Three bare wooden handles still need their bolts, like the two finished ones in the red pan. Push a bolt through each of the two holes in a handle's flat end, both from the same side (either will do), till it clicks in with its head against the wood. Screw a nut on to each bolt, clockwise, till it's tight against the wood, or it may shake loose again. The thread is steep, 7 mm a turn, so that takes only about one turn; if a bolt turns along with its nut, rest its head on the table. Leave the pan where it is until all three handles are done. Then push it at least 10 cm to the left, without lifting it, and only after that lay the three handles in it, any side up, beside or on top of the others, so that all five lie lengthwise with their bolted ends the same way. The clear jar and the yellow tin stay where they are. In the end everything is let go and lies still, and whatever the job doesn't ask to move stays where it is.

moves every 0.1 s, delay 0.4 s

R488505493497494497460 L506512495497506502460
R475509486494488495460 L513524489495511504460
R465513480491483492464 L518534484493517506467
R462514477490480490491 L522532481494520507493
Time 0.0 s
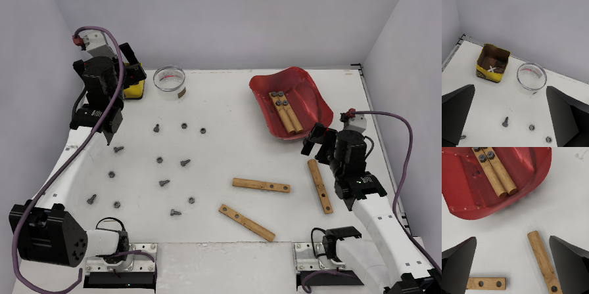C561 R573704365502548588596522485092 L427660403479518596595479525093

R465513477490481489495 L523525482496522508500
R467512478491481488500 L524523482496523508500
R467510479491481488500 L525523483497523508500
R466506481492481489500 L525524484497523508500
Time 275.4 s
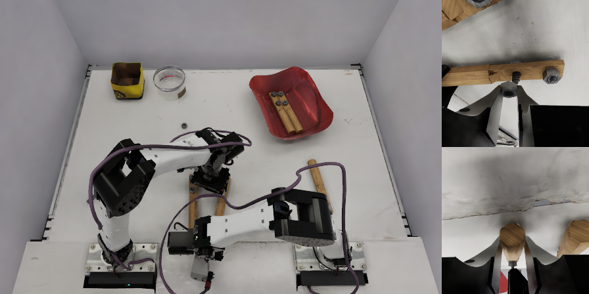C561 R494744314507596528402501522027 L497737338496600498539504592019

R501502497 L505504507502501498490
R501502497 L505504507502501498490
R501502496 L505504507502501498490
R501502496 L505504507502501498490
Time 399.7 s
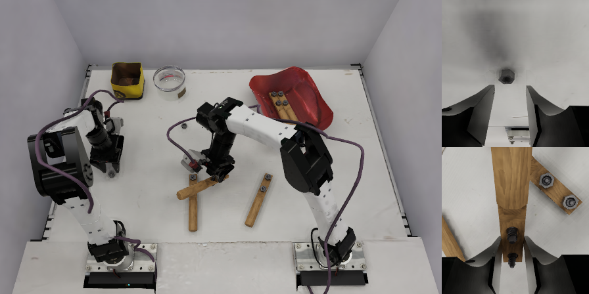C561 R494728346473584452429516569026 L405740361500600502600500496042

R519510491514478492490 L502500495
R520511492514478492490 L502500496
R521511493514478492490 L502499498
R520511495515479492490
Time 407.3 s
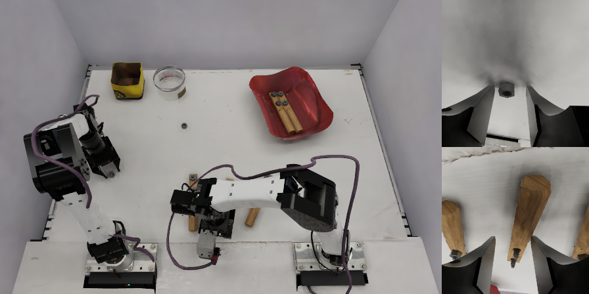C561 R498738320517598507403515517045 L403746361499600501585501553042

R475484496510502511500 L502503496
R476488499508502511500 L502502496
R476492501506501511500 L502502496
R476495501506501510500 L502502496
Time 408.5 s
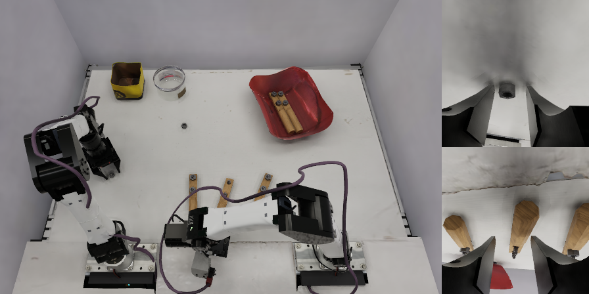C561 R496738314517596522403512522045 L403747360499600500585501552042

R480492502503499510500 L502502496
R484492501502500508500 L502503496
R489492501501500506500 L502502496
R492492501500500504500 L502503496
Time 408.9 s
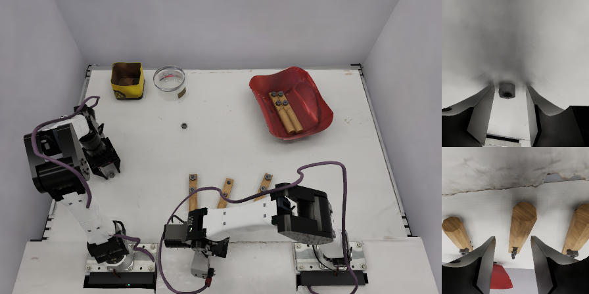C561 R495738315515596524403509522045 L403747360499600500585501552042

R494492501500500503500 L502502496
R496492500 L502502496
R496493500 L502502496
R496494500 L502502496
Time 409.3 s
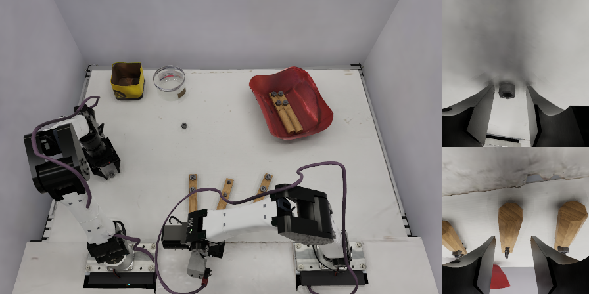C561 R492738315510596525402505522045 L403747360499600500585501552042

R498496500 L502502496
L502503496
R503501500 L502502496
R503501500 L502502496
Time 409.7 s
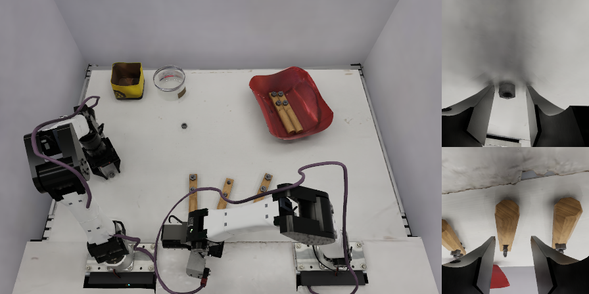C561 R491737315508596525402502522045 L403747360499600500585501552042

R503501500 L502502496
R503501500 L502502496
R502501500 L502502496
R502501500 L502502496
L502502496
L502502496
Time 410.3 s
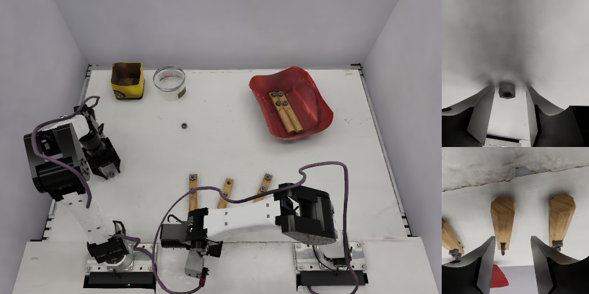C561 R490736315507596525402502522045 L403747360499600500585501552042

L502503496
R504504500500503500500 L502502496499501499460
R508507499500507500500 L502502496499501499460
R510511499500508500500 L501502495499501500471
R511515499500508500500 L500502495498500501482
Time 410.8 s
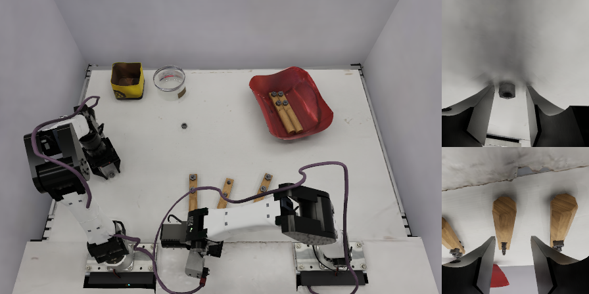C561 R491736315508596525402502522045 L403747360499600500585501552042

R510519499500506499500 L500502495498500501482
R507520500500504499500 L500502495498500501481
R504519500 L500502495
R504521500 L500502495
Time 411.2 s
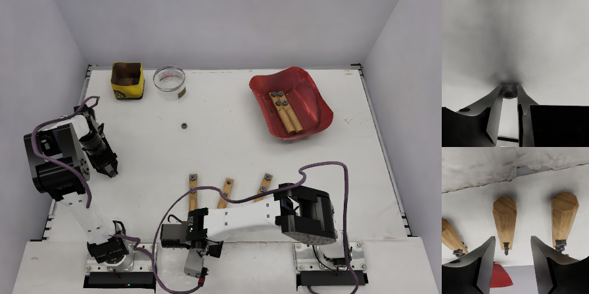C561 R492737315509596525404502527045 L404747360501600501586499552019

R505523500 L500502495
R506525500499502498500 L500502495
R506524500499502497500 L500502495
R507522500499502497500 L500502495
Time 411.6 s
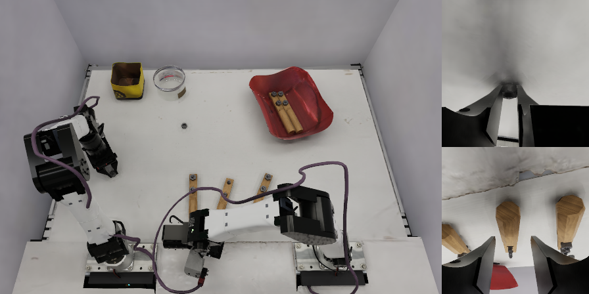C561 R492738315508596525404500528045 L404747360501600501586499552019

R507520500499501496500 L499502495
R508518500499501496500 L500502495
R508518500499501496500 L500502495
R508518500499501496500 L500502495
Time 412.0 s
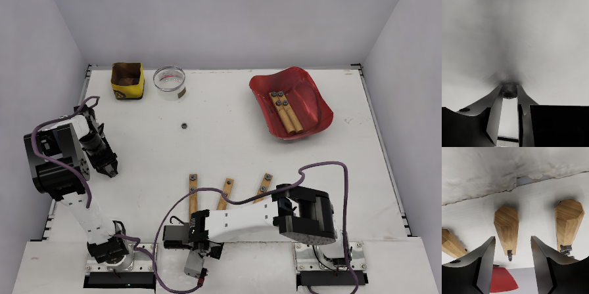C561 R492740315507597525404499529045 L404747360501600501586499552019

R507517500499501497500 L500502495
R505511499 L500502495
R501504499 L499502495
R498499499 L500502495
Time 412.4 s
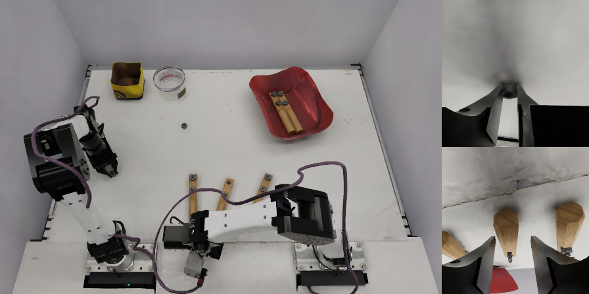C561 R492742315508596525404500529045 L404747360501600501586499552019

R498498500 L499502495
R499498500 L499502495
R499498500 L500502495
R499498500 L500502495
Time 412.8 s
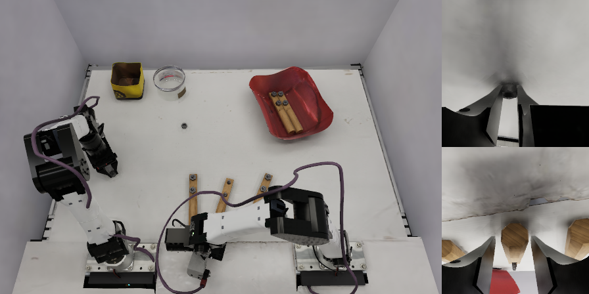C561 R494745315510596525404502529045 L404747360501600501586499552019

R499498500 L500502495
R499498500 L500502495
R499498500 L500502495
R499498500 L499502495
R500498500 L499502495
L500502495
R499498500 L500502495
R499498500 L499502495
L499502495
R499498500 L500502495
L500502495
L500502495
R500498500500500500460 L500488495
R500498500500500500460 L501474495
R500498500500500500466 L512468494498498501490
R499498500500500500473 L523462496500496501490
R499498500500500500473 L533464502503493502490
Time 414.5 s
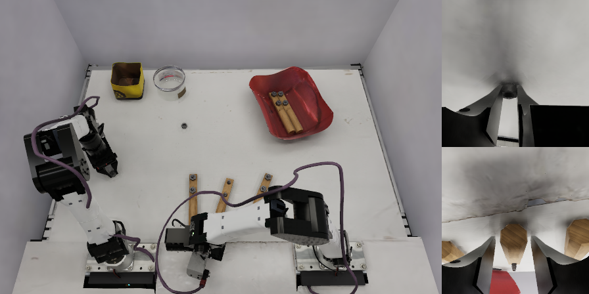C561 R494745314510596525404502529034 L404747360501600501586499552019

R499498500500500500473 L543470504504491502490
L546479501502488501490
L547485496500486501490
L546488493500484500490
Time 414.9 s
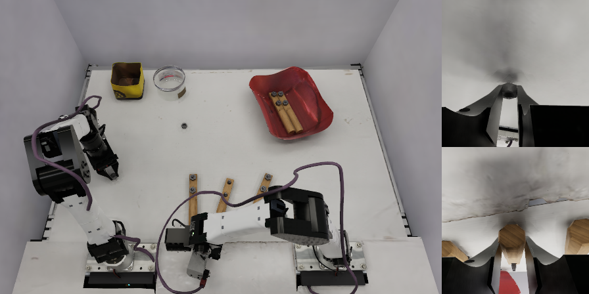C561 R494745314510596525404503529027 L409742357501600497585501552019

L546487494501484501490
L546485496502484501490
L546485498502484501490
R500502501 L546486498502484501490
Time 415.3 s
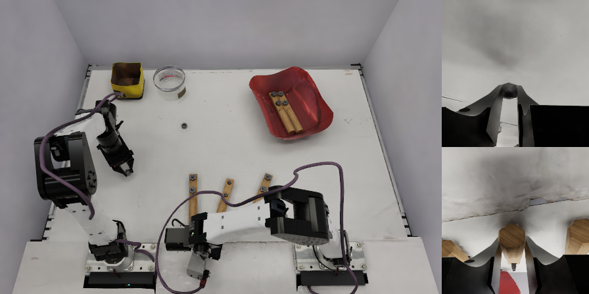C561 R494745314510597524404503529027 L423739357500600498582501557019

R500503501 L546487496501483501490
R499503501 L545486496501483501490
R499503501 L545485497502483500490
R499503501 L545485498502483500490
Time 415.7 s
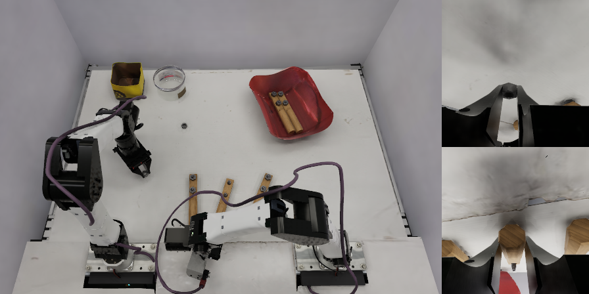C561 R494745314510597524404503529027 L437738356500600498576502565019

R500503501 L546484500502483500490
R499503501 L548483502503483500490
R499503500 L549483504503484500490
R499503500 L548485504502484500490
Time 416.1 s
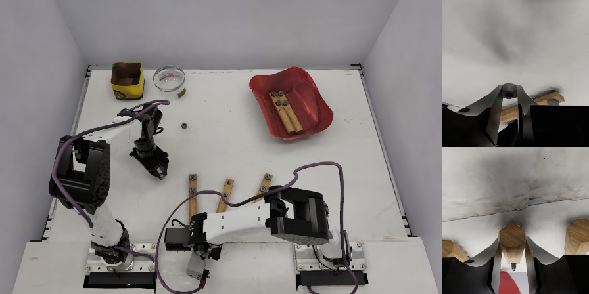C561 R494745314510597524404503529027 L451738353499600497569503572019

R500503500 L547488502501484500490
R500503501 L547489501500483501490
R500503501 L547488500500483500490
R501503500 L548487500500484500490
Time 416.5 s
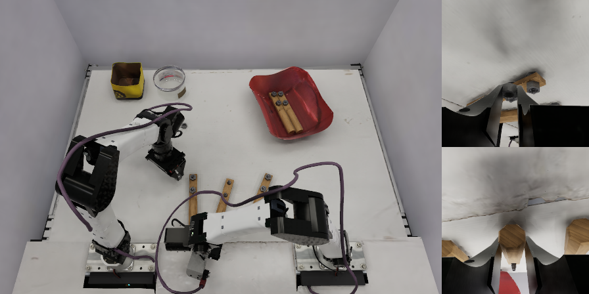C561 R494745314510597524404503529027 L465736353499600499562501578019

R502503500 L547487500501484500490
R502502500 L547487499500484500490
R503502500 L545488498500485501490
R503502500 L532489499500487501490
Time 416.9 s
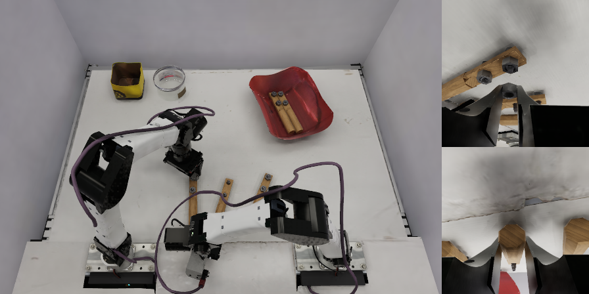C561 R493745314509597524404502529027 L479735352499600499553502585019

R503502500 L527490499500488501490
R503502500 L523490499500489501490
R503502500 L524490500500490501490
R503502500 L523490499500492500490
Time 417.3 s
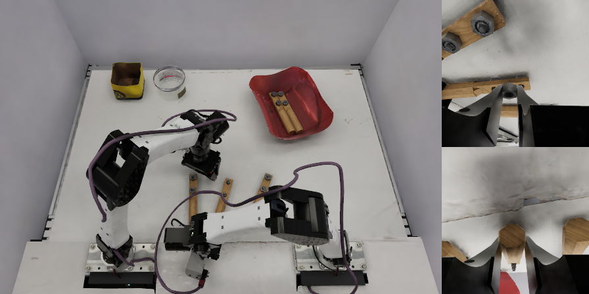C561 R493745314509597524404501529027 L493734351499600499545501589019

R503502500 L516490498500494500490
R503502500 L510493499500495500490
R502502499 L507496500500496500490
R502502499 L507499500500497500490
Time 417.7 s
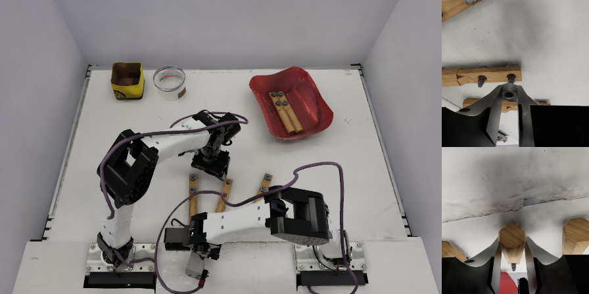C561 R493745314509597524404501529027 L499734351499600499538502592019

R502501499 L508500500
R502501499 L509501500
L509501500
L509499501
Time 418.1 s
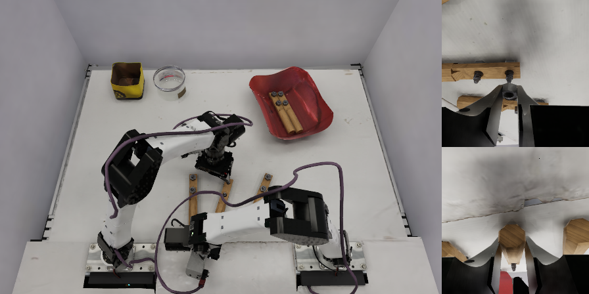C561 R493745314509596525404502529027 L500735351498600498536503593019

L507498500
L506497499
L505497499
L505496499
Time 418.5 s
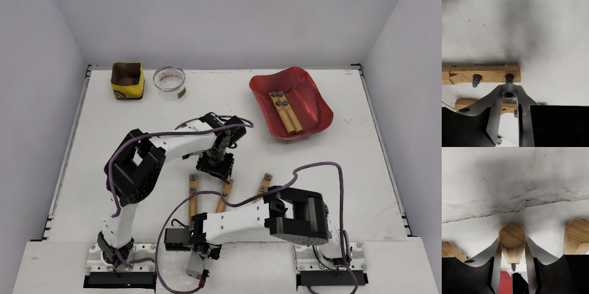C561 R493745315510596525404502529027 L501737351498600498536502593019

L505497498
L504497499
L503497500
L502497501
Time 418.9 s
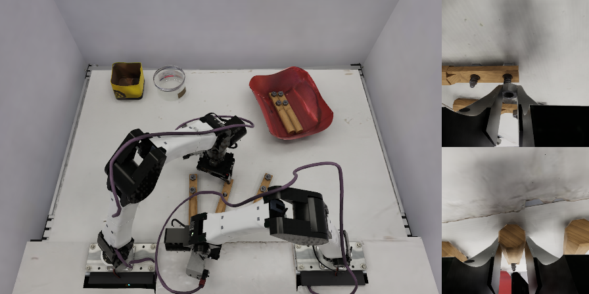C561 R493745315510596525404502529027 L501737351498600498535502594019

L501497502
L501497501
L501497501
L501497501
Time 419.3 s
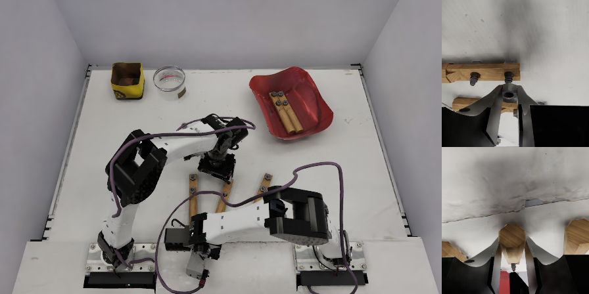C561 R493745315510596525404502529027 L502737351498600498535502594019

L501497501
hold
hold
L498500498
L498500499
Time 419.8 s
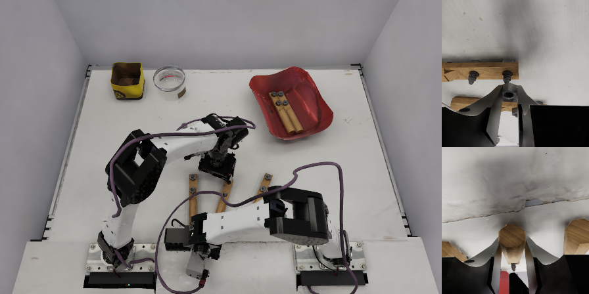C561 R493745315510596525404502529027 L503737351499600499534501594019

hold
hold
hold
hold
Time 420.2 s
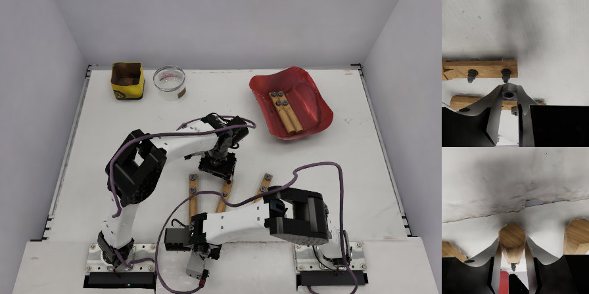C561 R493745315510596525404502529027 L503736351499600499534502594019

L498502498
L496504496
L496505496
L497507496
L499507499
L501506500
L501505500
L500505499
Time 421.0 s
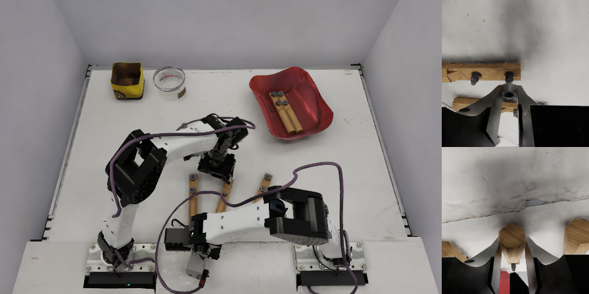C561 R493745315510596525404502529027 L502737350497600498534503594019

L500505499
L499505499
L499505499
L499504499
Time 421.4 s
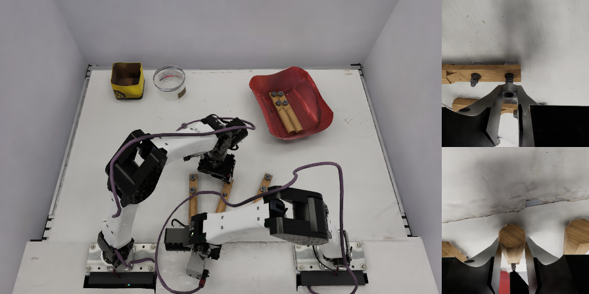C561 R493745315510596525404502529027 L502738350498600498534502594019

hold
hold
hold
L501499501
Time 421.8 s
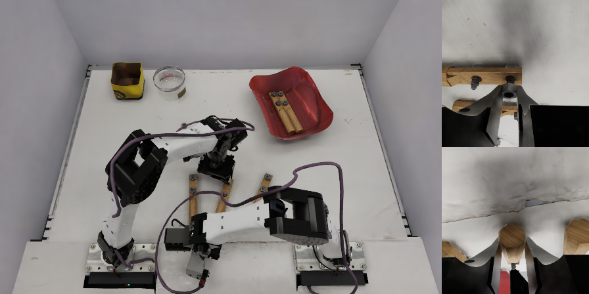C561 R493745315510596525404502529027 L502739350498600498534502594019

L501499501
L501498501
hold
L501499500
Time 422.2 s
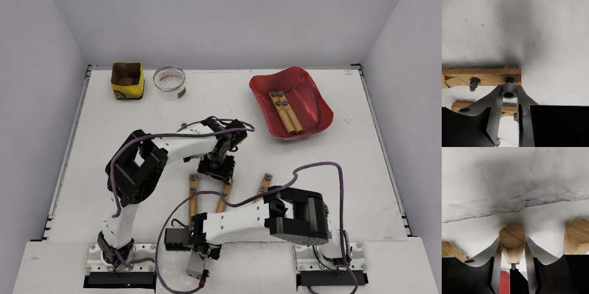C561 R493745315510596525404502529027 L502739350499600499534502594019

L500500500
L500501500
L500503500
L500506500
L499508499
L497510499500507501490
L495512498500515501490
L495511498500538501490
L494511498500558502490
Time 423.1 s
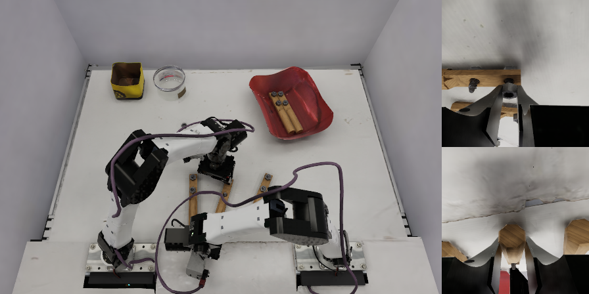C561 R493745315510596525404502529027 L502740350499600499534501594019

L495511497499573502490
L495511497498581503490
L494512496498585504490
L493512496498587504490
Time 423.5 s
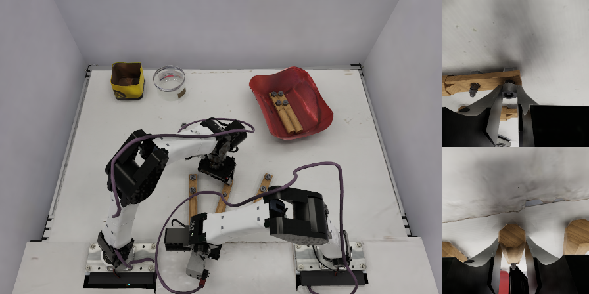C561 R493745315510596525404502529027 L502740350501600502555498583019

L492512496498588505490
L491512496499589506490
L490512496499589506490
L489513496499589506490
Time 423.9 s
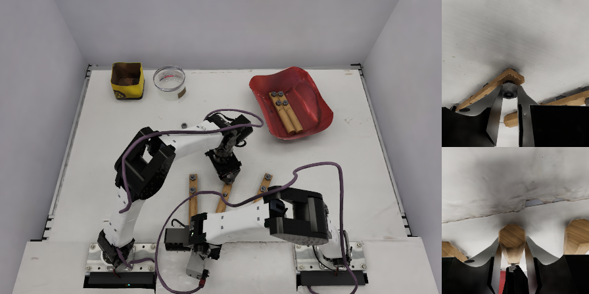C561 R493745315510596525404502529027 L504741351503600502597497525019

L488513497498588507490
L487513497498588508490
L486514498498587509490
L486514498498587509490
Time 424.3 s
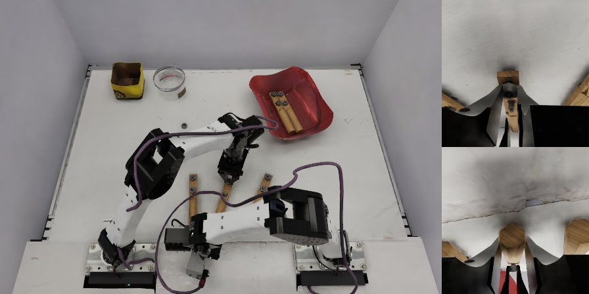C561 R493745315510596525404502529027 L505741351505600504585498447019

L486514499498577508490
L486514499498568507490
L487514500498560506490
L487514501498556506490
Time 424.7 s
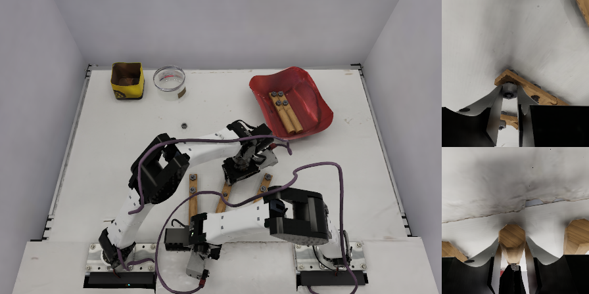C561 R493745315510596525404502529027 L506741350505600503520501402019

L488514501499554506490
L488515502499553506490
L489515502499553506490
L489515503500553506490
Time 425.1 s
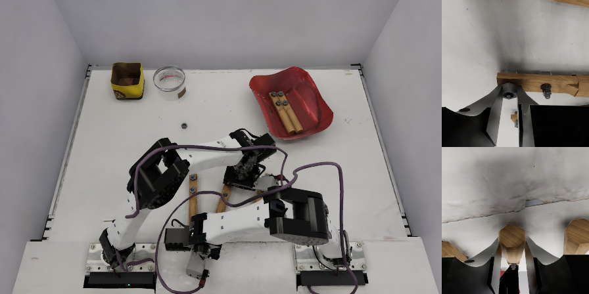C561 R493745315510596525404502529027 L506741349505600501460503408019

L493508501500547505490
L497501500500540505490
L498501501499527505490
L498501501499517504490
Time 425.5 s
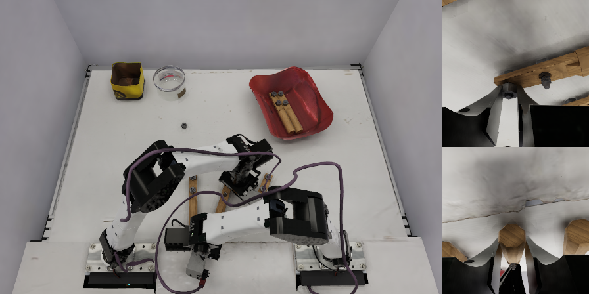C561 R493745315510596525404502529027 L505741348504600500422503438019

L498501501500510503490
L498501501500506502490
L498501502500504502490
L497501502500503502490
